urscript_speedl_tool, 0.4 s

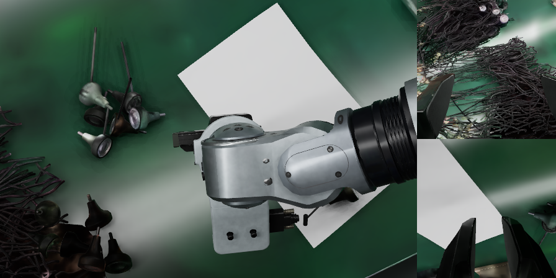R 30 651 90, -2 97 22, -100 0 -8, 22. L -337 526 -34, 4 57 82, 100 -2 -4, 82. Camera 717, 2 99 14, 100 -2 0

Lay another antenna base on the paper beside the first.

speedl(in_tool([-0.031, 0.048, 0.005, -0.16, 0.03, -0.69]), a=5) # right
rq_move(191) # right
speedl(in_tool([0.000, 0.000, 0.000, 0.00, 0.00, 0.00]), a=5) # left
rq_move(0) # left
